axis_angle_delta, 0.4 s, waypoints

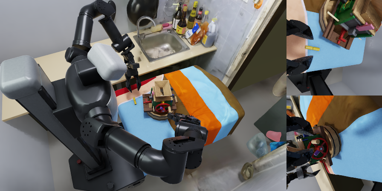R 405 -143 193, 4 73 -68, -90 32 29, 39. L 277 173 109, -9 -62 -78, -99 -2 13, 49. Camera 32 -555 1146, 23 53 -82, 92 -40 0

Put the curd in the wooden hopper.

right position: 0.0 0.0 0.0; rotation: -0.12 -0.43 0.90 0.1; gripper: 4.0
left position: -0.8 1.1 -2.7; rotation: 0.51 -0.53 -0.68 15.5; gripper: 5.0
